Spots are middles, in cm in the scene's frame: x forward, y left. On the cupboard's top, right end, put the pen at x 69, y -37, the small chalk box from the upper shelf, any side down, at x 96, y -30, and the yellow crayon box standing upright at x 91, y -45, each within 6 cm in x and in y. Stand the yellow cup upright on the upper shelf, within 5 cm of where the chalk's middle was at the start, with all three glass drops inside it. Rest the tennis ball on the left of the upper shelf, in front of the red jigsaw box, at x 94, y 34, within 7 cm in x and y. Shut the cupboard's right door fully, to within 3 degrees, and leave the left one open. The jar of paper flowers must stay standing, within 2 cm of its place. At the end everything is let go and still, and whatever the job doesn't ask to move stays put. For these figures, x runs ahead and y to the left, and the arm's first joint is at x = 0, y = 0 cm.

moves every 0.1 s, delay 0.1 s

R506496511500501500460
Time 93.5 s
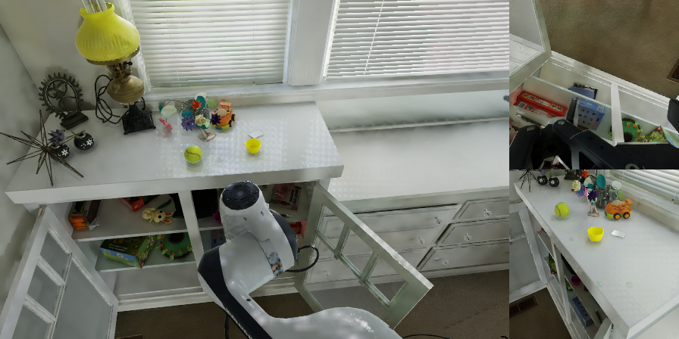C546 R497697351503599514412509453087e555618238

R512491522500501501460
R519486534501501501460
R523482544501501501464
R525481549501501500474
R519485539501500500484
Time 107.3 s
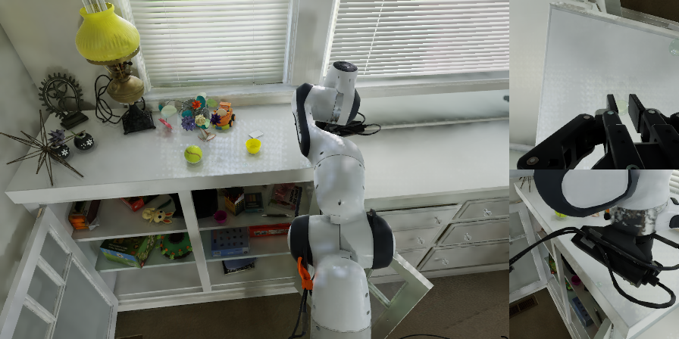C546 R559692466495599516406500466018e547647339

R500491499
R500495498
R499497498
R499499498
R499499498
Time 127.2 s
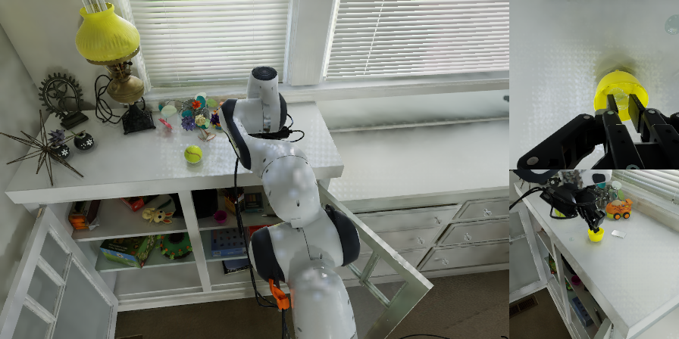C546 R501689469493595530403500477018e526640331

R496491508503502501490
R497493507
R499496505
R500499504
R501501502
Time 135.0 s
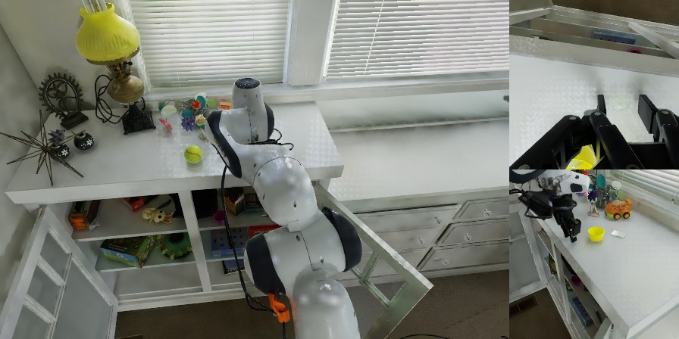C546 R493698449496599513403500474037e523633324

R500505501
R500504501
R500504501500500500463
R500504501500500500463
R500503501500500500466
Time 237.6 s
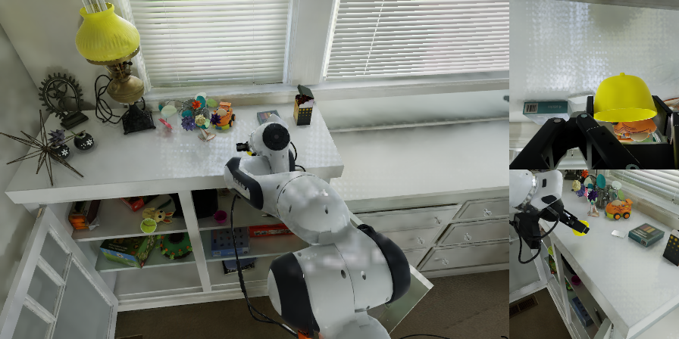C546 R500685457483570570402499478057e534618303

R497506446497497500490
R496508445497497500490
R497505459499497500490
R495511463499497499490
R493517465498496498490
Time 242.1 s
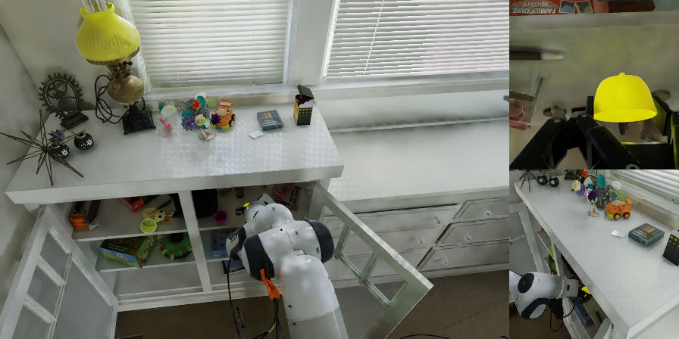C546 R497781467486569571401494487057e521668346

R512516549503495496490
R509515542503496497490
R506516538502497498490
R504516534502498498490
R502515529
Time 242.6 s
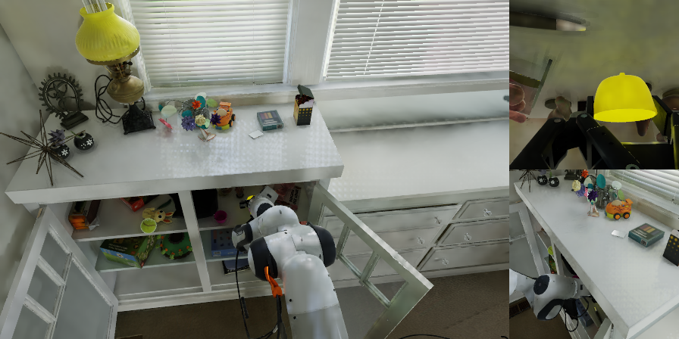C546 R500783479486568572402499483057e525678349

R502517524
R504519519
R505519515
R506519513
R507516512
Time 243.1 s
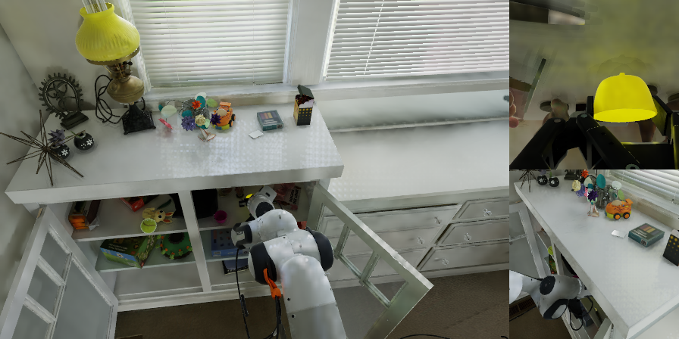C546 R499787483486567573402499482057e525685350

R507515511
R507515510
R507515510
R507514509
R508511509
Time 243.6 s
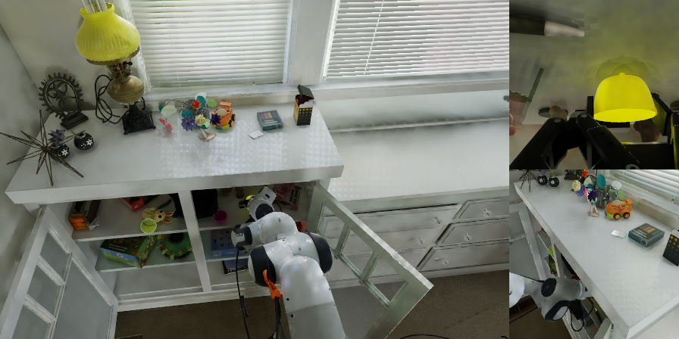C546 R499790484486567573402499482057e525689350

R508509508500499499519
R508508508499499499519
R507507508499499499519
R507508508499499500512
R506506507
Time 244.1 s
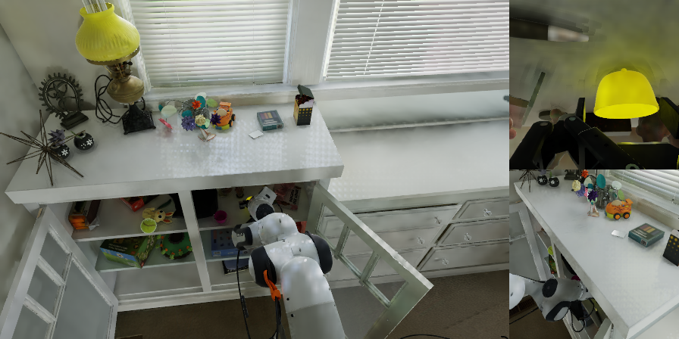C546 R499791484486567573402500481075e525690350

R504503506
R501501504
R498499502
R496499500
R497499499
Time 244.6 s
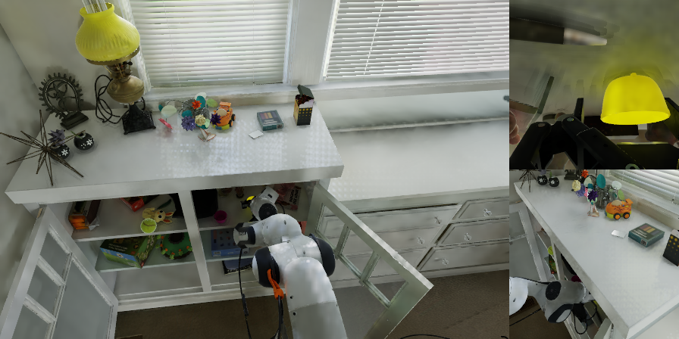C546 R501793486486567573402500481076e527693351

hold
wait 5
R499495495
R499490491
R500482482
R503474475
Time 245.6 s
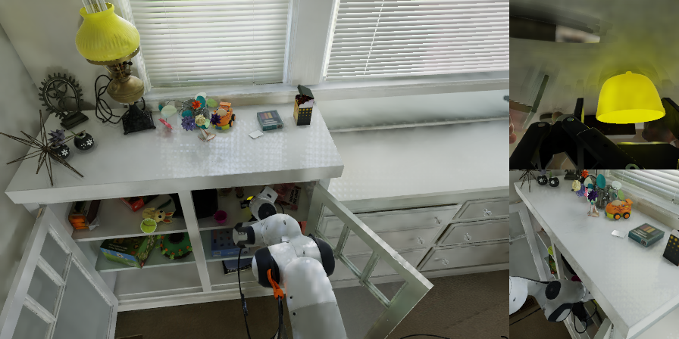C546 R500792486485567573402499480076e528692351

R504469465498501505500
R505468458496501510500
R505469450494500515500
R507468444493500518500
R507468441492500520500
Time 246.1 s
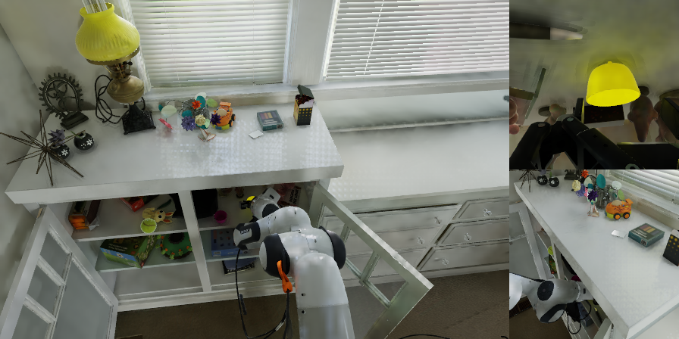C546 R500785477479567571403490480076e534680351

R505467438492501520500
R502473449493501515500
R502474449492501513500
R501474448490502513500
R501474450489502512500
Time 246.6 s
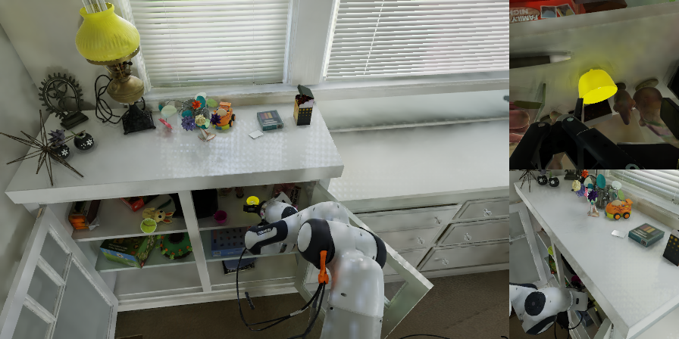C546 R502777463465567565407469481076e555667347

R506474447486502510460
R510473445483503507460
R510475447483503505460
R512475448480504501471
R514476448477504497481
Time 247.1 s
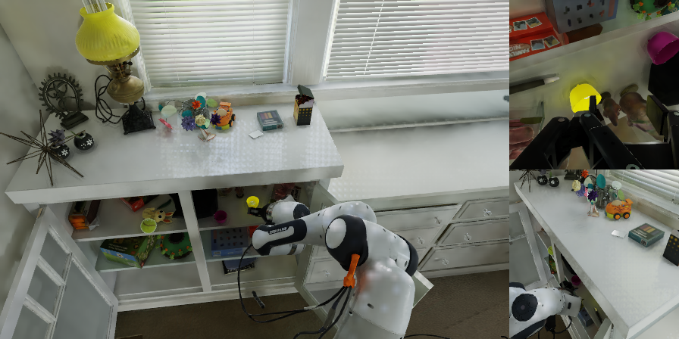C546 R503770449458572555411456488047e567657340

R517478452475506492491
R520478456476507488500
R520480461477509485500
R520482466479510483500
R521485472483512480500
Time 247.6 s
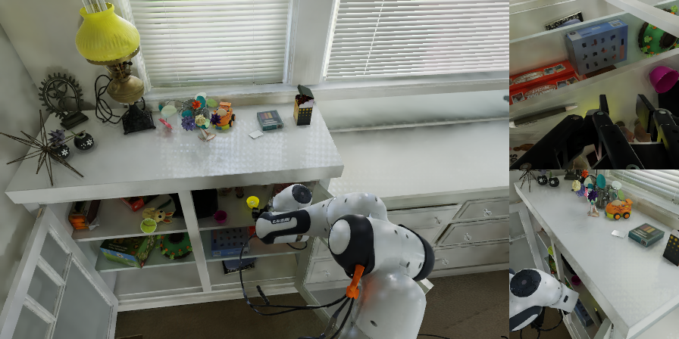C546 R508765436467589532406465502033e563641331

R521487478487514479500
R521489484492515478500
R521491488496515477500
R520495492500515478500
R519497496504515479500
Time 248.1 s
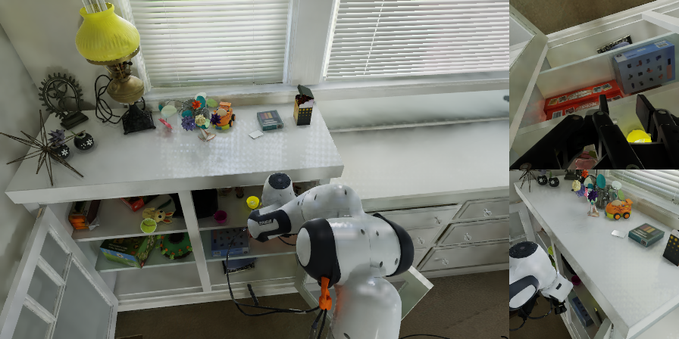C546 R515764428496598521402492518033e547632326

R517499499507515480500
R515500500508514481500
R513501502509514482500
R512501504511515482500
R510504507513515483500
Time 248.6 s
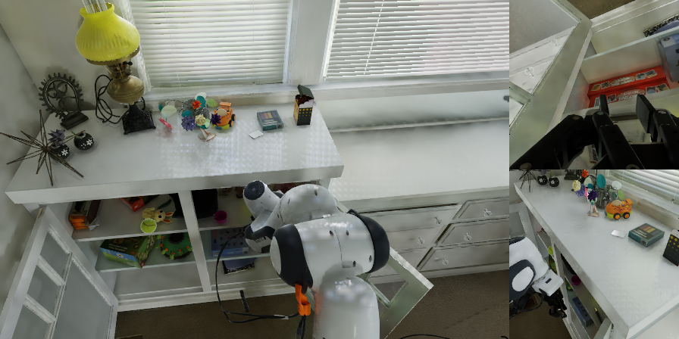C546 R521765427525593526407516532033e535632325

R508508509514515484500
R507512511515515484500
R507514513515515484500
R506515516517516486500
R504516519518517488500
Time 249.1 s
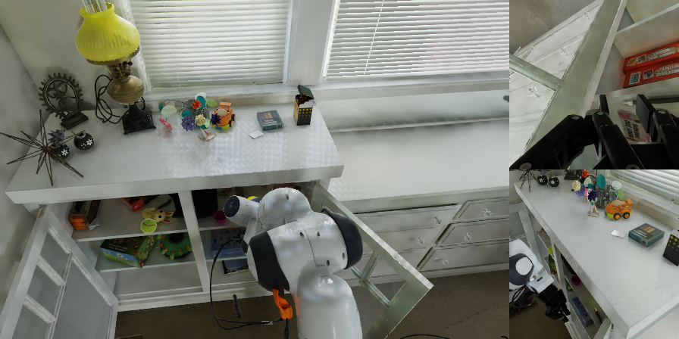C546 R526767429550580534419529551033e524636326

R503517521519518490500
R502518523519518491500
R500519526520518493500
R498520528520518496500
R496521530521518499500
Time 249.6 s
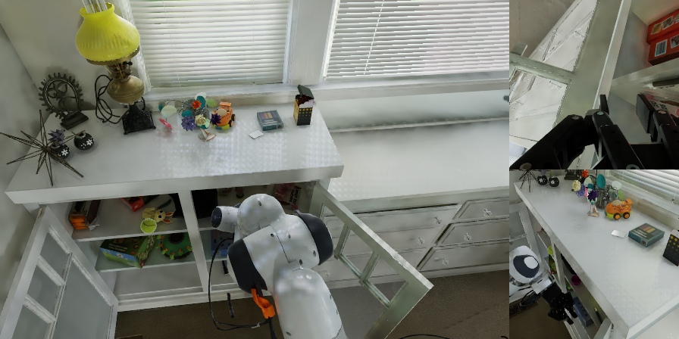C546 R528772435567565536437525573033e514647332

R495521530521518501500
R494522530520518503500
R493522529520519504500
R492523529519518506500
R490523529519518506500
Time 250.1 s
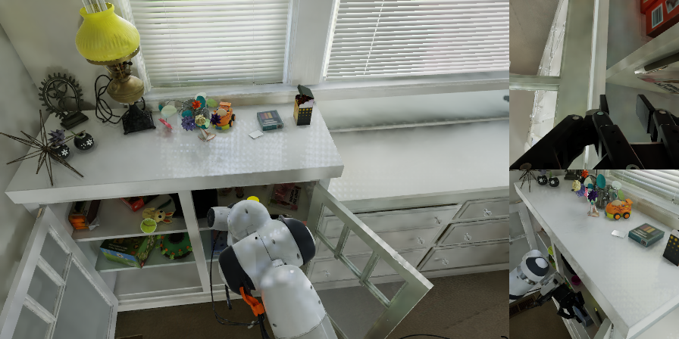C546 R528778445574556536453504588033e508660337

R490523529518517507500
R490523528516516506500
R491520522512512505500
R492518520510509505500
R493517517508508504500
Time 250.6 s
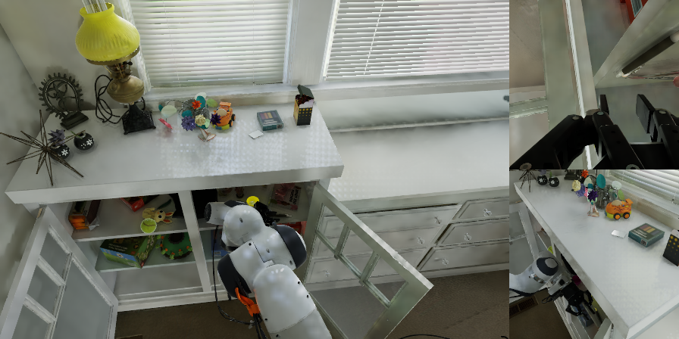C546 R527783454577553534469485594033e506674341

R494515516507508504500
R495514512505507504500
R495514511504506504500
R496513510503505504500
R496513509503504504500
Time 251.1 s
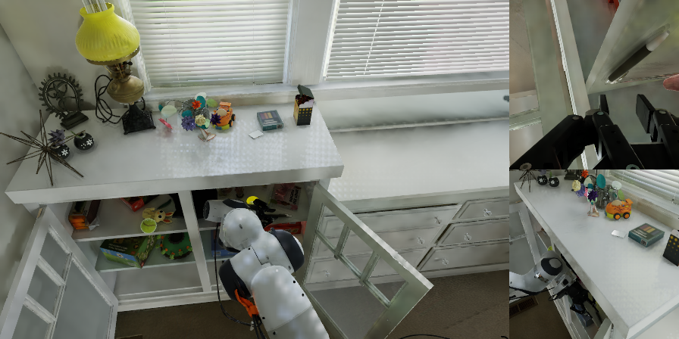C546 R526785459579552534474478594033e506683343

R496512507502504504500
R496512506502504504500
R496512505502504504500
R496511504501503504500
R497510502500503503500
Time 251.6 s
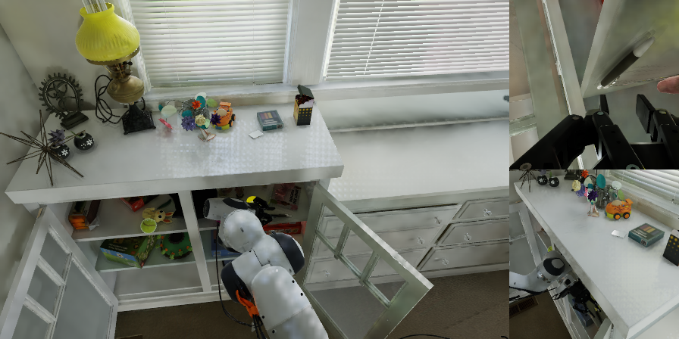C546 R525786462579552534476475594033e507687344

R497509500500503503500
R497509499500503503500
R497509498499502503500
R497509498499502503500
R498507498499502503500
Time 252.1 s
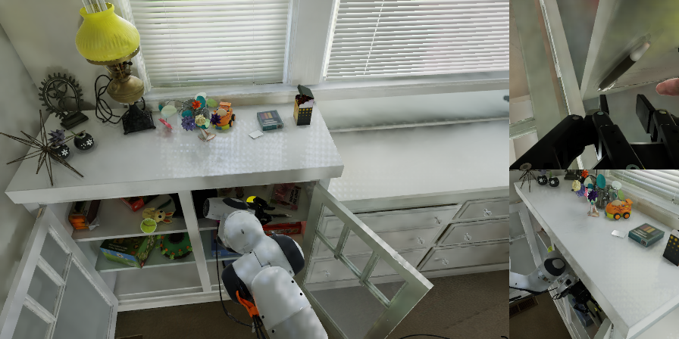C546 R525787463579552533478474594033e507689344

R499504499
hold
hold
hold
hold
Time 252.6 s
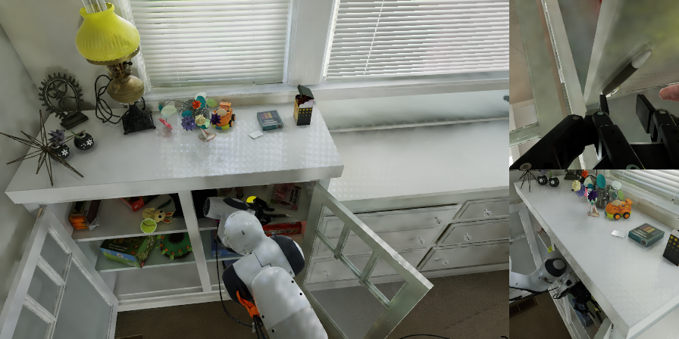C546 R525788462578554532480474594033e507691344

hold
hold
R506501501
R512503503
R518504505
R521505506500499500500
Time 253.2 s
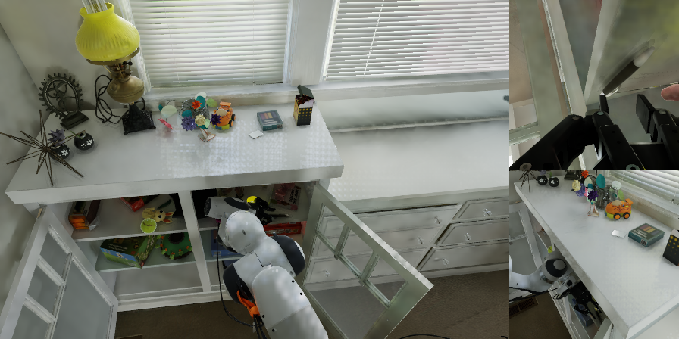C546 R527788463578554531480475595033e508691345

R518508507
R514510508501497500500
R508512507501497500500
R503514507502497500500
R500514507502497501500
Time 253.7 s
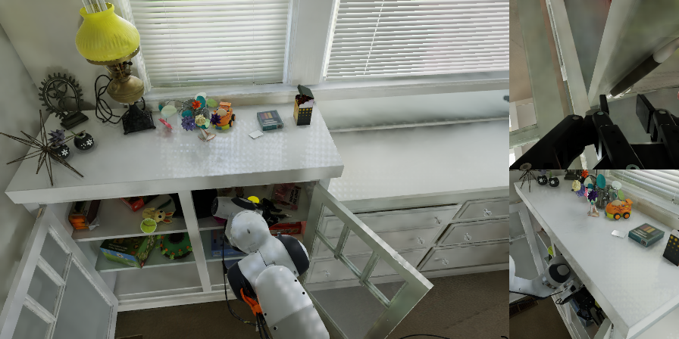C546 R533791463579554529481476595033e510692346

R499514507502497501500
R499510508502497501500
R499506508502497501500
R499504508502497501500
R499504508502497501500
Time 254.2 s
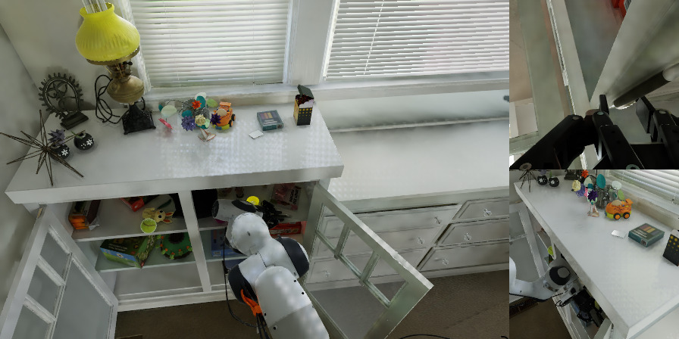C546 R533794463579554529481476595033e511695346

R499504508502497501467
R499504508502497501467
R499503509503497501470
R498502514504495502480
R498502518504494502488
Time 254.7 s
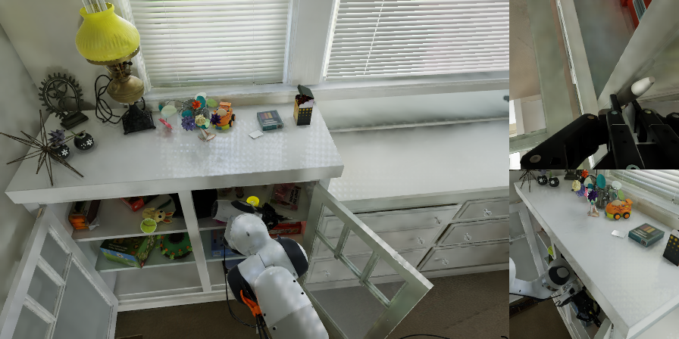C546 R534795460580553526483478596012e510695346

R498502518504494502488
R498502518504494502488
R498502518504494502490
R498502518504494502490
R498502518504494502490
R498502518504494502490
R498494518504494502490
R497486518504494502490
R491481515504494502490
R484477512504494502490
R482477510504494502490
R484481503503496501490
R487488497502497500490
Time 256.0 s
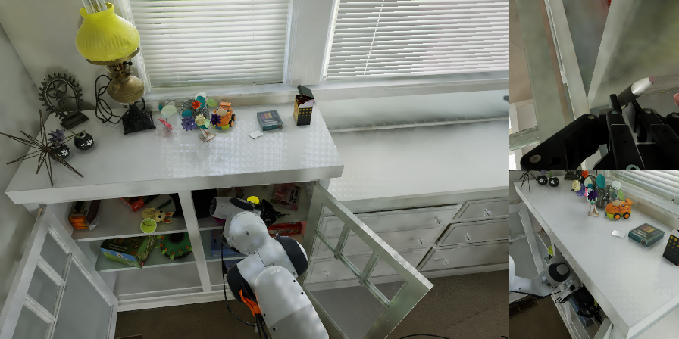C546 R530791463578554530481475595012e510693345

R492493495
R496495495
R499495495
R501494496
R501494496
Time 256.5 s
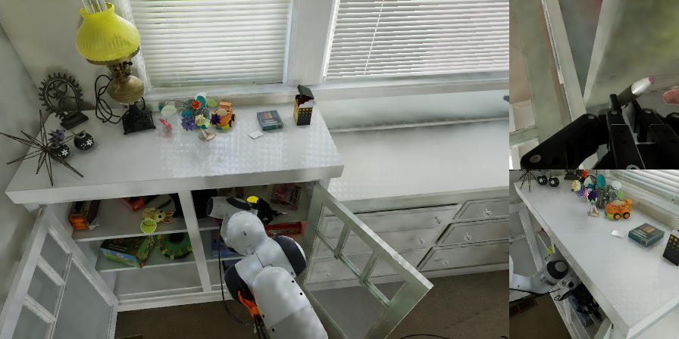C546 R527790463578554531480475595012e508692345

R501494496
R501496495
R502499494
R504504493
R505506494
